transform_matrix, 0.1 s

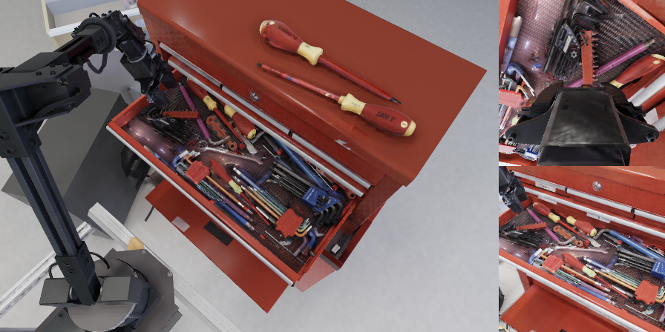R 324 205 196, 14 -26 -96, 88 47 0, 38. Camera 88 -185 698, 36 27 -89, 60 -80 0
matrix: -0.450 0.882 0.141 0.324 0.843 0.472 -0.259 0.205 -0.294 0.002 -0.956 0.196; gripper: 0.038

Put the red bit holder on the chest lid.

matrix: -0.467 0.874 0.133 0.333 0.830 0.485 -0.274 0.208 -0.304 -0.018 -0.952 0.155
